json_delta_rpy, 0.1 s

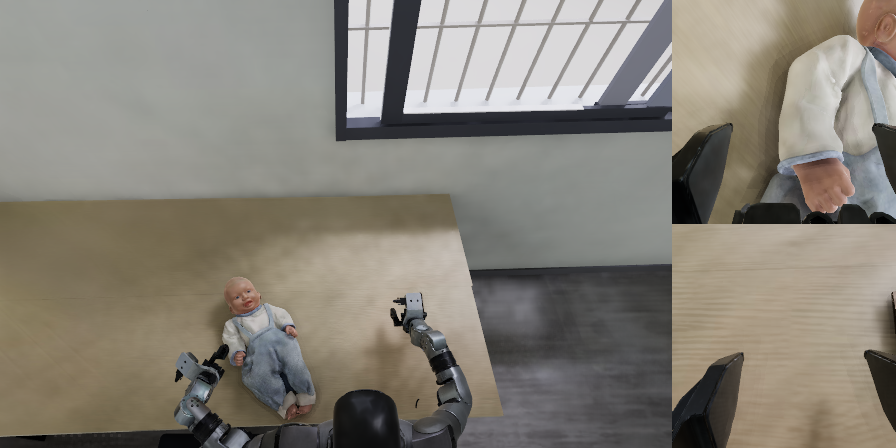R 403 -149 53, 71 15 -69, 10 -99 -11, 67. L 237 403 90, 72 2 -69, 58 -56 59, 77. Camera -82 45 1227, 57 2 -82, 1 -100 -1

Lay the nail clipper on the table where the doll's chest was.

{"right": {"position": {"x": -1.8, "y": -17.0, "z": 2.3}, "rotation": {"roll": -1.4, "pitch": 0.5, "yaw": -0.3}, "grip": 0.84}, "left": {"grip": 0.96}}
